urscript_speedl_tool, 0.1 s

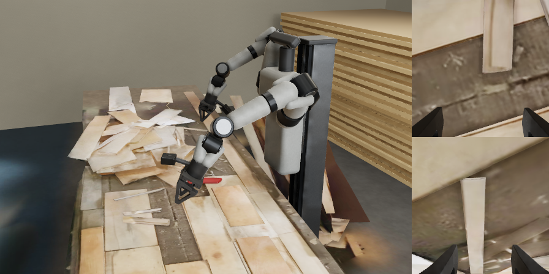R -12 713 2216, -33 94 10, -30 -1 -95, 36. L -79 674 1320, -50 87 5, 10 0 100, 53. Camera 781, 0 34 94, 100 0 0

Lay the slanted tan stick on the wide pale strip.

speedl(in_tool([0.005, -0.023, 0.037, 0.01, 0.01, 0.05]), a=5) # right
rq_move(149) # right
speedl(in_tool([0.000, 0.000, 0.000, 0.00, 0.00, 0.00]), a=5) # left
rq_move(103) # left
